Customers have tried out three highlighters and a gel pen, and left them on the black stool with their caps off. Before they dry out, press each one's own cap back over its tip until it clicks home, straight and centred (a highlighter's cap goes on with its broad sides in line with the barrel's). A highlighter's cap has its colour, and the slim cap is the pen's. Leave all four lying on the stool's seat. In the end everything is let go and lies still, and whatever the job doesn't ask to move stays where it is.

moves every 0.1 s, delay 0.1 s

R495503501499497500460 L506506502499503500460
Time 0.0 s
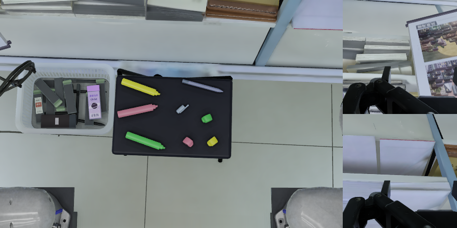C579 R599757338501586550400501500089e582716187 L391759338499589546400499500089e405714190

R489507503498494500460 L512512503497506500460
R480512505496489500460 L523521505495511500460
R472517507495485500464 L532528508493515500460
R469519509494483500474 L537531510492517500469
R467520509494481500483 L539534511493518500479
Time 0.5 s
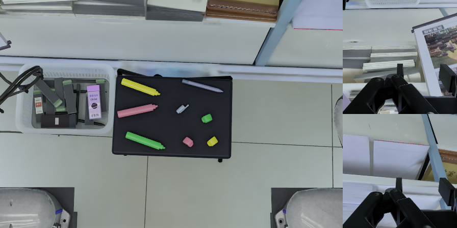C579 R593760339498588548400502492053e585714189 L396765338502591542400498509052e403712191

R468520510494480501492 L539535511493518500489
R469519509494481501500 L538534510493518500500
R470519509495481501500 L538534508493518500500
R469519510495480500500 L538534507494518500500
R471517510496481500500 L536533506494517500500
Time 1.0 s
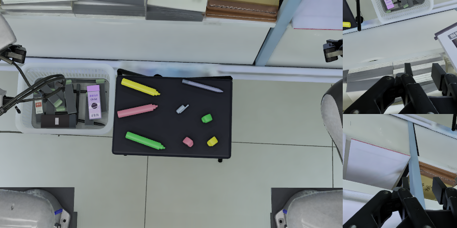C579 R582768339489591539405502470040e593709194 L409777340508594532405498530036e396705200

R470517510497481500500 L536534504495518500500
R470517510497481500500 L536535502495518501500
R471516509497482500500 L535533501495518500500
R471517508497481500500 L535534499495518500500
R471517508497481500500 L536535498496518500500
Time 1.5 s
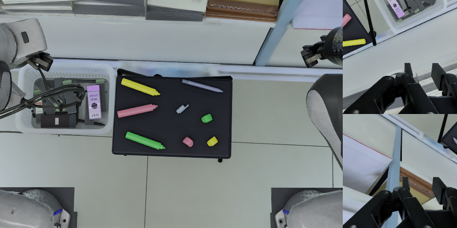C579 R571776340484594531414502449040e599704201 L421790340511597524413498550036e392698211

R472516508497482500500 L534533498496517500500
R472516508498481500500 L534535496497518500500
R471517507498481500500 L534536495497518501500
R473515507498482500500 L532534494497517500500
R472516506498481500500 L532535492497517500500
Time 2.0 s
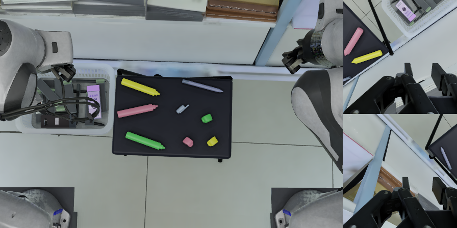C579 R561783339480595523427502431040e603700210 L433802338513598517426498568036e391693223

R472516505498481500500 L533536491498518500500
R473516505499482500500 L531534491498517500500
R473516504499482500500 L531535488498517500500
R473517503499481500500 L531536487498518500500
R474516503499482501500 L529535487499517500500
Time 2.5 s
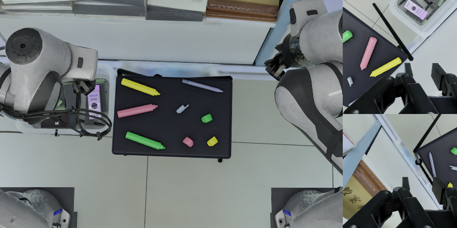C579 R553790338479596516443501418040e604696218 L443813335514598512441499580036e393690234

R473517502499482501500 L529536485499517499500
R473517502500482501500 L529537483499517499500
R474517501500482501500 L528535483499517499500
R474518500500482501500 L527536482499517499500
R474519499500481501500 L527537481500517499500
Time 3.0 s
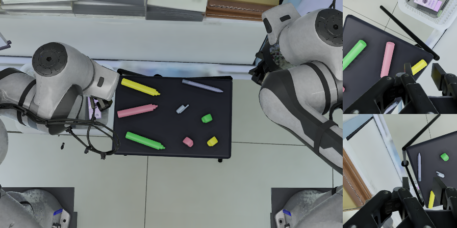C579 R543797335477597509464500407040e605693227 L454826327517598507461500592036e398688247

R475517499500482501500 L524534482500516499500
R472520496500480501500 L519530485500514500500
R469523494500478501500 L515524489501511500500
R467526491500476501500 L510516495501507500500
R466529489500474501500 L506509500501504500500
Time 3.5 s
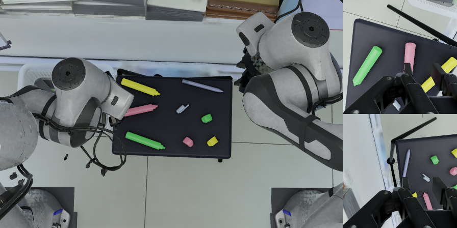C579 R534805330476597503488500401040e603691236 L462837320519598504478501598036e406688257

R466530488501474502500 L503504503
R467530487501474502500 L503501505
R468530485501474502500 L503499505
R469531483500474503500 L504499504
R470531481500474503500 L503500503
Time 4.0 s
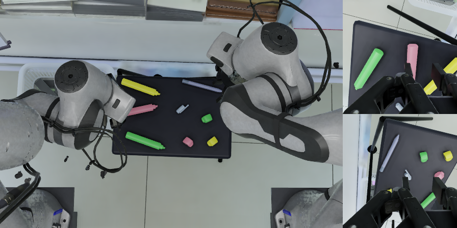C579 R522815323476597494521499402040e597688247 L462838320518598504480500598036e408688259

R471531480500474503500 L502501502
R472530479500474503500 L501501501
R472530479500474504500
R472529479500475504500
R475527482500477504500
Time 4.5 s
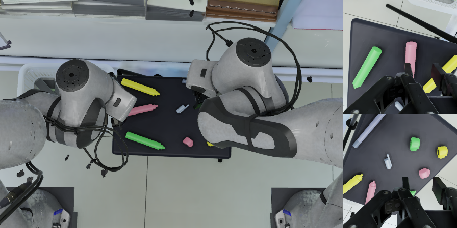C579 R512826311476596484552498415040e589688255 L463838321519598504481500598036e409688260

R479522488500481503500
R483518492500484503500
R485515495500487502500
R487512496500489502500
R488510496500491502500
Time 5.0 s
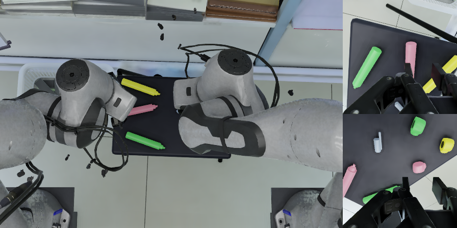C579 R507834303478595477570498428040e578688260 L463838321519598504481500598036e409688260

R489508497500492502500
R490507497500493502500
R491506498500494502500
R491505497500494502500
R491505497500494502500
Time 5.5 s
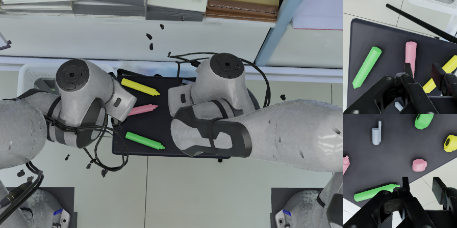C579 R505837300480594474576499435040e574689261 L463838321519598504481500598036e409688260

R491504498499495502500
R492503499499497502500
R493501501
R494500501
R494499501
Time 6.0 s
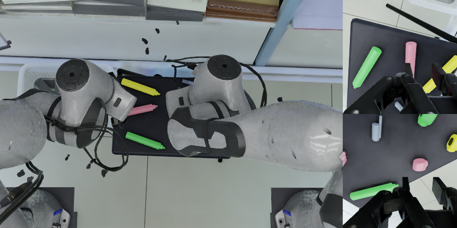C579 R504838299480594473578499438040e571689261 L463838321519598504481500598036e409688260

R494499501
R495499500
R496499500
R498500499
hold
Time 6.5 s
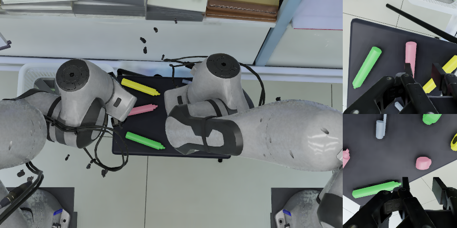C579 R502838299479594473579500438040e571689261 L463838321519598504481500598036e409688260

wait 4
R503501498500499500500 L502502497
R505503496500497500500 L504504494
R507510494501496500500 L506511492500499500500
R509516494501496500500 L507518491
R508516495 L505518493
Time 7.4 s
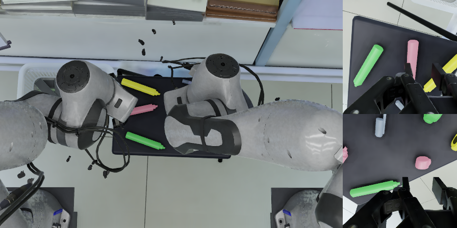C579 R502838299479594472580500440040e570690262 L464838320519598504480500598036e409688259

R507518498 L501521497
R505517501 L499521502
R504514503 L499518505
R503513505503500499500 L501517506
R501512506503500499500 L501516507
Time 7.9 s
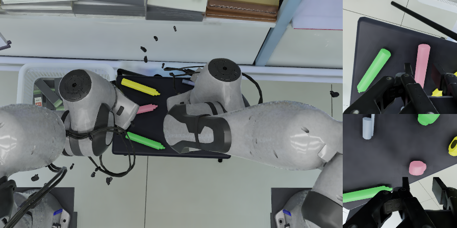C579 R504844296480593469582499442040e565691263 L465844317520598504479501598036e416689262

R501512507503500499500 L502515507
R501512507504500499500 L502514506
R501512507504500499500 L503514505
R501510507504501499500 L503513504
R501509507504501499500 L503512504
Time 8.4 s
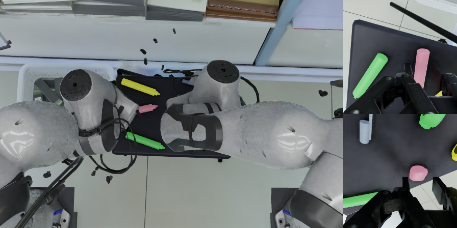C579 R504847296480593469582498443040e561692264 L465847318520598504478501598036e421690264

R502506507504501500500 L503510504
R502504507503500500500 L503508504
R502503507503500500500 L503506504
R502502507503500499500 L502505503
R502502507503501499500 L502505503
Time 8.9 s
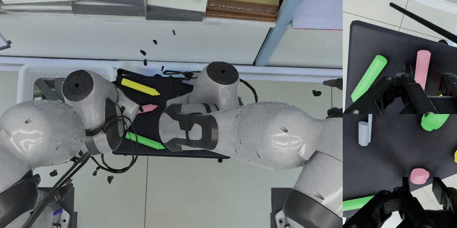C579 R504849296480593469582499443040e559693264 L465848318520598504479501598036e424691265

R503501506 L502504502
R502501504 L501504502
R502501502 L501502501
hold
hold
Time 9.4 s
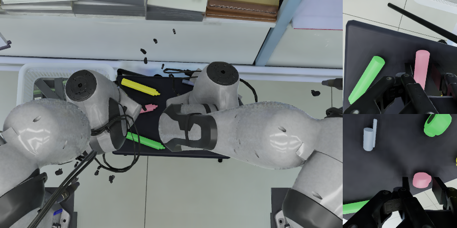C579 R504849298480594472582500442040e559693264 L465850318518598504480500598036e426692266

hold
hold
hold
hold
hold
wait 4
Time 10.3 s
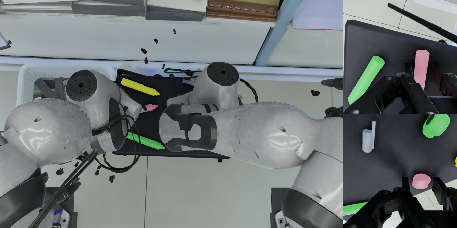C579 R504849298480594472581499442040e559693264 L465850319518598504480500598036e427692266

hold
R500499499500499500460 L499499500500499500464
R500499499500500501460 L499499499500499500464
R500499499500500501463 L499500499499499500468
R500499500500500501472 L499500499499499500478
R500498500500500501478 L499500499499499500484
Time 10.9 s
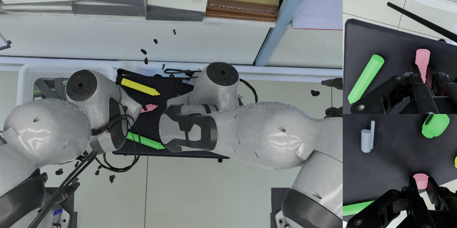C579 R505849298481594472581499442022e559693264 L466850319519598504480500598017e426692266

R500498500500500501478 L499500499499500500484
R499498500500500501478 L499500499500500500484
R499498499
hold
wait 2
R499492500 L500493500
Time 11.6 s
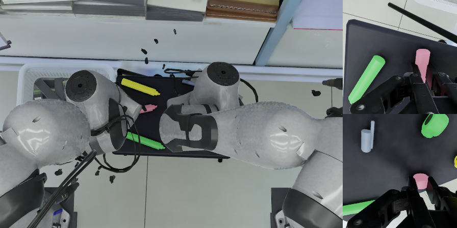C579 R505849298481594472581499442022e559693264 L465850318519598504479500598017e426692266

R500485500 L500485500
R500480503500502500490 L503478513500505498490
R500477505500504499490 L505473524500509496490
R501476507500506499490 L508471532499512494490
R501477514500512499490 L510472538498513493490
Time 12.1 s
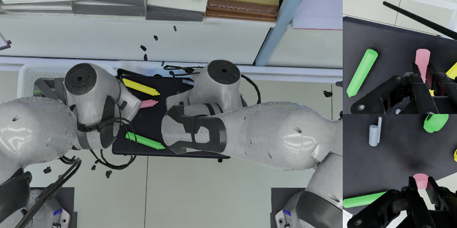C579 R504844299479594473581501441022e564691263 L466844322520598505485498599017e420690265

R501478521499518498490 L514474542498515493490
R501482522499517498490 L513480537499514495490
R501487527500520497490 L511488526499510497490
R499492532500523497490 L509496515499506499490
R497495537500526496490 L507501507499504500490
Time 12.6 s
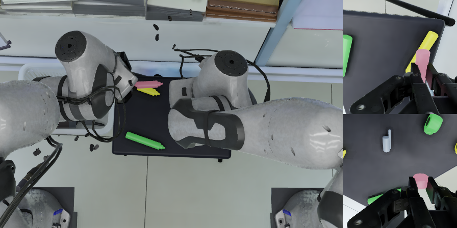C579 R503837306474594478567501426022e571689262 L470835334527596502497499600017e415689265

R496496540500528496490 L506503505499503501490
R494497542500529496490 L505504505499503501490
R494498544500529496490 L505504504499503501490
R494500544500529495490 L504504504499503501490
R495503543499527495490 L504505504499503501490
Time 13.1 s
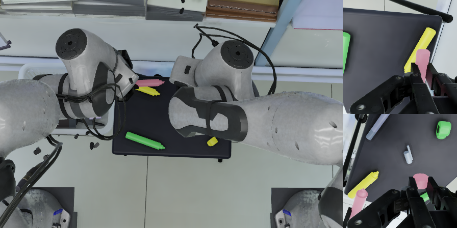C579 R501833318470595489538502408022e572689262 L470835334528596502498499600017e415689265

R496506534499520495490 L504505504499503501490
R496507531499517495490 L504505504499503501490
R495508528500515495490 L503504504
R495507526500513495490 L502503504
R495507524500511495490 L501502503
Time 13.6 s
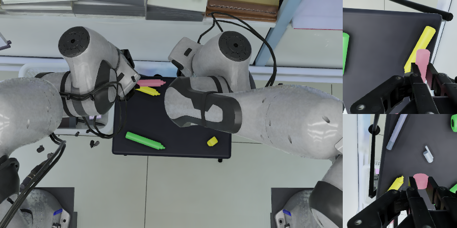C579 R499831327469595496514500401022e569690264 L471836335527596500500500600017e416690266

R496508521500510495490
R496508520500509495490
R496508518500508496490
R496508517500507496490 L499498499
R496509515500505496490 L500498498
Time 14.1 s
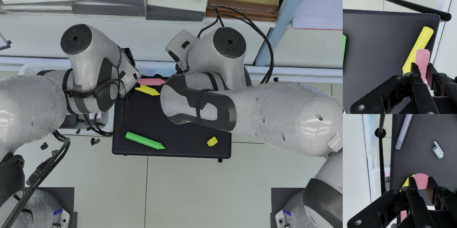C579 R497831331470595499504500400022e567691265 L471836336526596500501500600017e418690267

R495509512500503496490 L500498498
R497509511500502496490 L500498498
R497509509500501496490 L500498498
R498509508500501496490 L500498498
R498509508500500496490 L500498498
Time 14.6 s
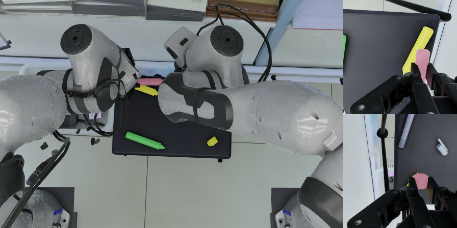C579 R496831333470595500500500400022e565691265 L471836336526596500501500600017e418690267

R499509507500500496490 L500499498
R499509507500500496490 L500499498
R499508506499501497490 L499500498
R498506504 L499500498
R498504501
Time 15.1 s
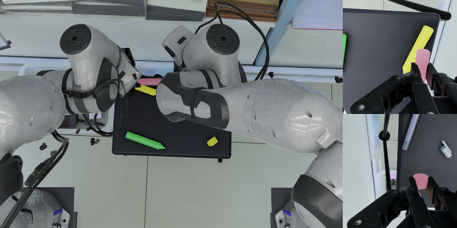C579 R496832335472596501500501400022e563692266 L471836336527596500501500600017e417690267

R498501499
R499499497
R500498497
R501497497
R501497497
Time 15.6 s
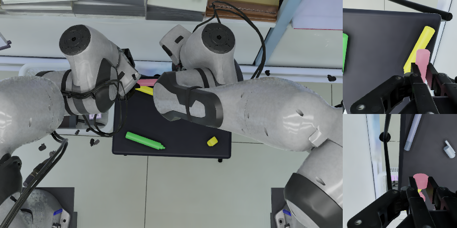C579 R495834336474596500499500400022e561693267 L471836335527596500500500600017e417690266

R500497498
R500497498
R500497498
R500497498
R500497498
R501498498
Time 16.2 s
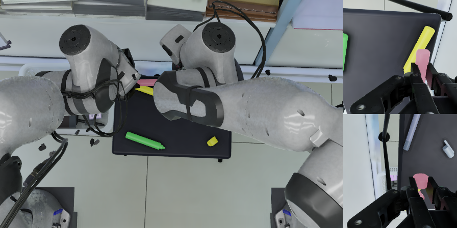C579 R495833335473596500499500400022e561693267 L471836335527596500500500600017e417690266

R502500499
R502501499
R502501499
R502501499
hold
hold
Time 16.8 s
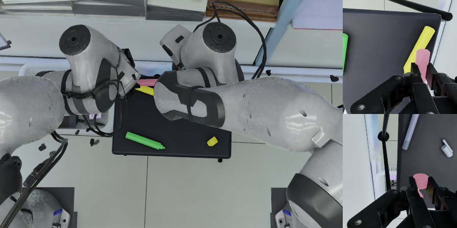C579 R495833335473596499499499400022e562692267 L471836335527596500500500600017e417690266

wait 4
R499500501 L501499501
L502499501
R497501500 L503499501
R496501501 L503499501
R496501501 L503499502
R495501501 L504499502
R495501501 L504499502
R495501501 L504499502
R495501502 L504499502
R495501502 L503499502
R496501502 L503500502
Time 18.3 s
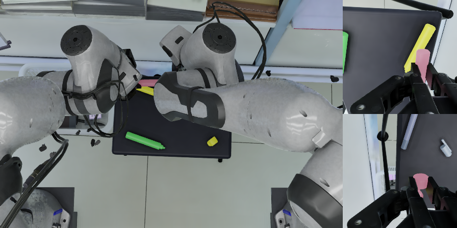C579 R495833334473596499500499400022e562692267 L472835335527596500501500600017e417690266

R497501503 L502500501
R498501503 L501501501
R499502503
R499503502
R500503501
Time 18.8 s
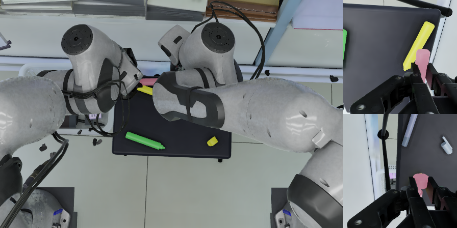C579 R494832335473596500500500400022e562692267 L473835335527596500500500600017e417690266

R500503501
R499502501
hold
hold
hold
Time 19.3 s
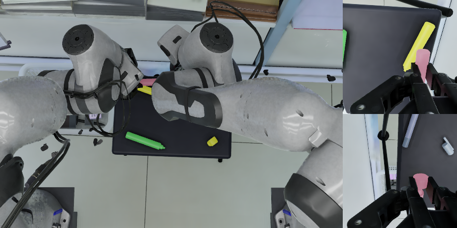C579 R494833335473596499500499400022e561693267 L473836335527596500500500600017e418690266

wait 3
L498500500
L499500500
R499499500
L500500500
R498500500
L500499500
L501499500
R499500500
R498500500 L502499500
R498500500 L502499500
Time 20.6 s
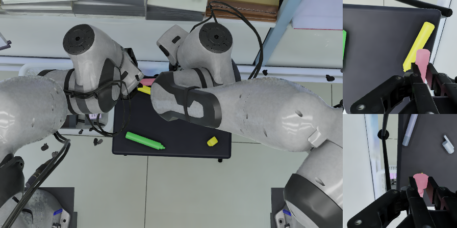C579 R493833335473596500499499400022e561693267 L473836336527596500500500600017e418690267

R498501500 L503499499
R495501500 L506499499
R491501501 L509499499
R486501501 L514499499
R481501501 L518499499
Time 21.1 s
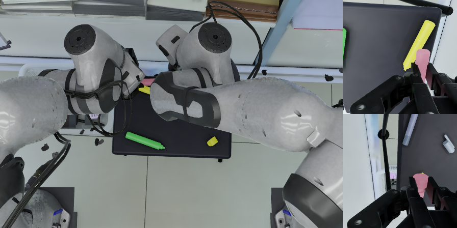C579 R493833335473596500499499400022e560693267 L474835335527596500500500600017e418690267

R476501500 L523498499
R471500501 L530497499
R471498500 L530495499
R473496500 L529494499
R474494500 L528492498
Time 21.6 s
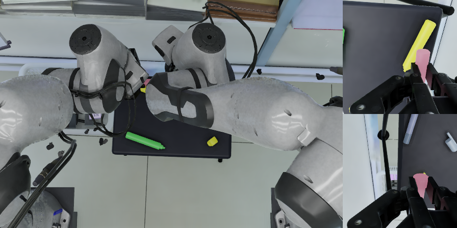C579 R491836336475597500498499400022e558694268 L474837336525597500500500600017e420691268

R474493499 L528490498
R474492499 L528490497500501497490
R474491498 L528489497500501497490
R481491498 L521490497500501497490
R486490498 L516490498500501497490
R490490498 L512490498500501497490
R493490498 L509491498500501497490
R496490498 L506491498500501497490
R499489497 L503491498500501497490
R500490497 L502491498500501497490
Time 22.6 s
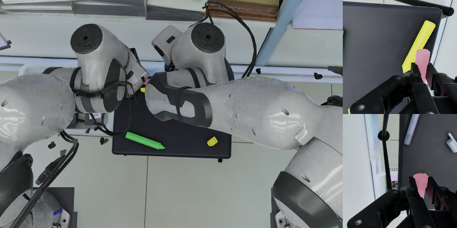C579 R491836336475597500498499400022e557694268 L474837336524597500500500600017e421691268

R503490496 L499492497500501497490
R506491496 L496493497500501497490
R507492495 L495494496
R507493494 L495495495
R506494494 L495496495
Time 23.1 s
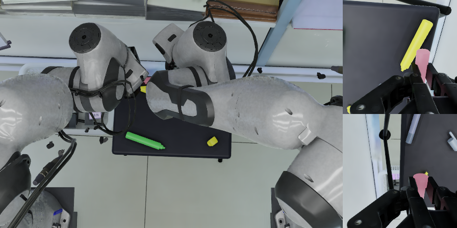C579 R492835337474597500498499400022e558694268 L474836337525597500499500600017e420691268

R506495494 L495497495
R506495494 L495497495
R506495494 L495497495
R506495494 L495497495
R507497495 L495498496
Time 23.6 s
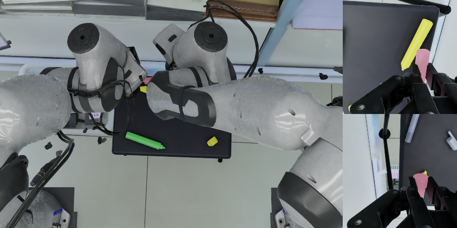C579 R491834336473596500498500400022e559694268 L474836336526597500500499600017e419690267

R507499497 L495500497
R506501498 L495502499
R506503499 L495503500
R506504500 L495504500
R506504500 L495504501
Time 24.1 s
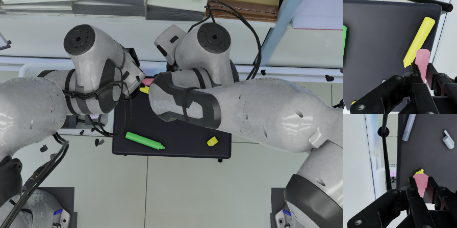C579 R492832335472596500499500400022e561693267 L475834335528596500501499600017e417690266

R506504501 L495504501
R503504501500499499514 L498504501
R501504501500499499505 L500504501
R501504501500499499516 L500504501
R499503501500500499510 L502503501
R497502502500500499509 L504502500
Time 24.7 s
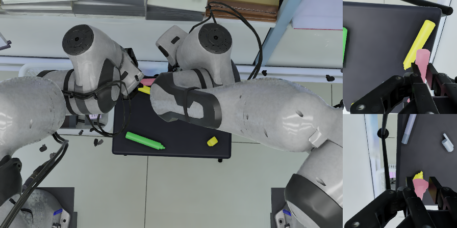C579 R493833335473596500500499400034e561693267 L473835335528596500500500600017e417690266

R495501502 L506502500
R495501502 L506502500
R495501502 L506502500
R496501502 L505502501
R496501503 L505502501
R497501503 L504502502
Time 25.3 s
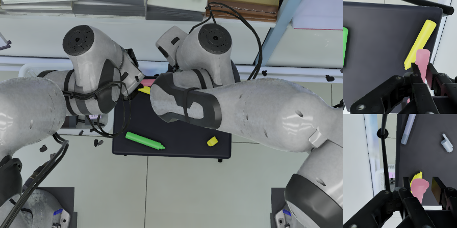C579 R493833334473596499500499400039e561693267 L474835335527596500500500600017e417690266

R497502503 L504501502
R502499502 L500501502
R507496501 L497501501
R511495499500502498500 L490505488500495502490
R513493498499504498500 L484509475500490503490
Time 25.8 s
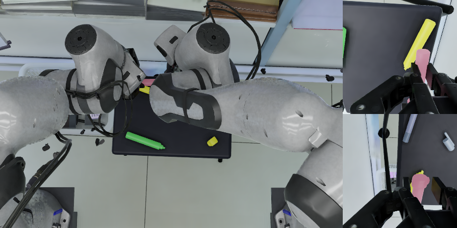C579 R492832335473596500500500400039e561693267 L474836335527596500500500600017e418690266

R515491497499506497500 L479512465500487504490
R515492492499510495500 L478516459501486505490
R515494487498514493500 L478518458502485504490
R513496483497514493500 L480517462502486503490
R512500478496517492500 L485515474502490502490
